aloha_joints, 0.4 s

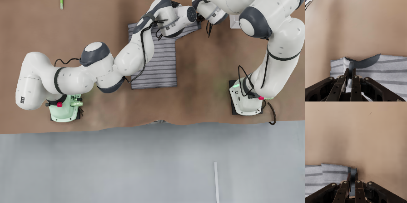R joints 54 23 -20 -139 75 167 -43, 450 -297 24, 17 23 -96, 13 -97 -21, 11. L joints -99 70 55 -73 -18 107 -49, 415 -15 80, 37 47 -80, 2 -86 -50, 11. Camera -287 13 1303, 18 0 -98, -4 -100 -1
[-1.736, 1.215, 0.952, -1.278, -0.306, 1.868, -0.861, 0.13, 0.936, 0.395, -0.355, -2.428, 1.308, 2.910, -0.750, 0.13]

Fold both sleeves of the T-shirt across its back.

[-1.736, 1.214, 0.952, -1.278, -0.306, 1.869, -0.861, 0.45, 0.936, 0.395, -0.355, -2.428, 1.308, 2.910, -0.750, 0.00]
